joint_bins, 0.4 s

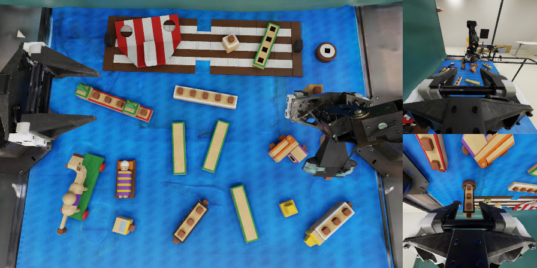R joints 11 -13 48 -32 66 -63, 61 -236 98, 49 -1 -87, 2 100 0, 57. L joints 0 -57 70 -2 -12 0, 4 184 278, 1 -100 -2, -100 -1 3, 62. Camera -138 9 678, 20 0 -98, 1 -100 0

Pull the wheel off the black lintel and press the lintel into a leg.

121 134 134 123 115 130 232 128 128 128 128 128 128 253
